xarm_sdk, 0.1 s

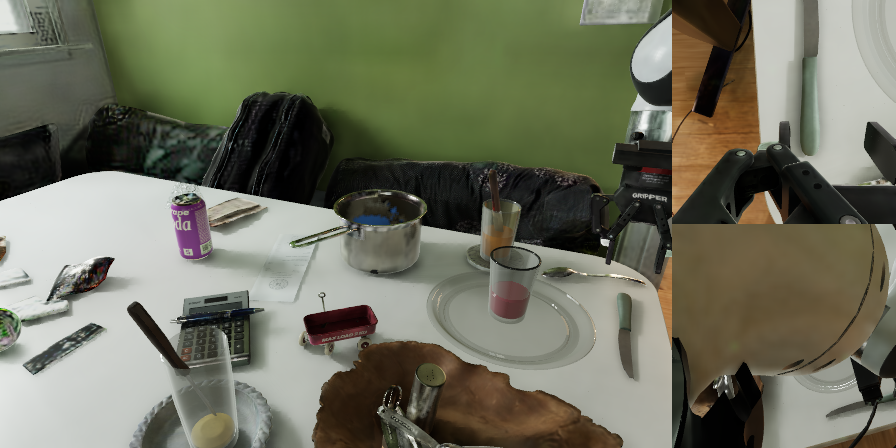R 394 -133 81, -10 22 -97, 94 35 -2, 58. Camera 229 557 428, 71 -56 -43, -63 -78 -3
arm.set_servo_cartesian([394.3, -132.6, 81.5, -178.8, -13.9, 110.1])
arm.set_gripper_position(558)

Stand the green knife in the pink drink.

arm.set_servo_cartesian([396.2, -135.1, 73.3, -180.1, -14.8, 110.5])
arm.set_gripper_position(562)
